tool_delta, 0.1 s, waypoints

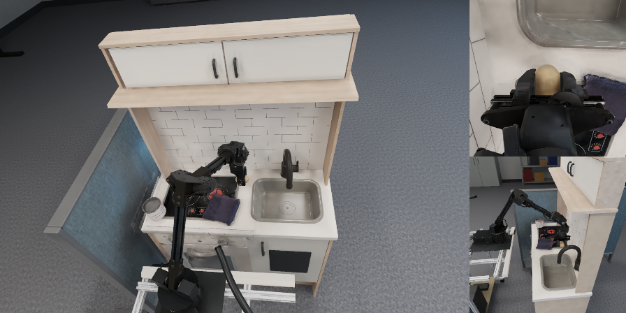R -64 777 604, -1 100 0, -7 0 -100, 30. Camera 829, -9 73 67, 99 12 0

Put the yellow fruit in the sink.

R506512497501500518489
